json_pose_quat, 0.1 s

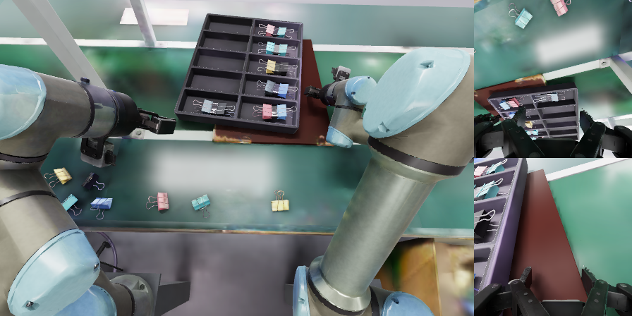R 716 -289 23, 62 6 -78, -17 -97 -20, 74. L 389 202 311, 54 -20 -82, 34 94 0, 80. Camera 79 19 748, 44 0 -90, 2 -100 1
{"right": {"position": [0.716, -0.289, 0.023], "rotation": [0.067, -0.938, 0.111, -0.321], "gripper": 0.074}, "left": {"position": [0.389, 0.202, 0.311], "rotation": [0.295, 0.165, 0.940, -0.053], "gripper": 0.080}}

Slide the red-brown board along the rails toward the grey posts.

{"right": {"position": [0.718, -0.276, 0.025], "rotation": [0.072, -0.937, 0.111, -0.324], "gripper": 0.073}, "left": {"position": [0.389, 0.203, 0.311]}}
